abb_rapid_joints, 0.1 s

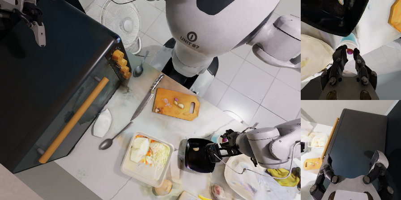R joints -82 17 128 -107 21 13 64, 456 -347 433, 80 20 -56, 26 -97 2, 120. L joints -41 -6 39 -121 -1 -5 -82, 304 360 88, 0 0 -100, -64 -77 0, 17. Camera 448 53 771, -15 -10 -98, -56 83 0
T_ROB_R: MoveAbsJ [-82.2,17.1,127.6,-107.3,20.6,13.4,64.0], vmax, fine, tool0;
T_ROB_R: g_MoveTo 120.2;
T_ROB_L: MoveAbsJ [-41.4,-5.8,38.7,-121.2,-0.6,-5.0,-82.2], vmax, fine, tool0;
T_ROB_L: g_MoveTo 17.0;

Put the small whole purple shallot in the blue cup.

T_ROB_L: MoveAbsJ [-41.3,-5.8,38.7,-121.2,-0.5,-5.1,-82.1], vmax, fine, tool0;
T_ROB_L: g_MoveTo 28.8;
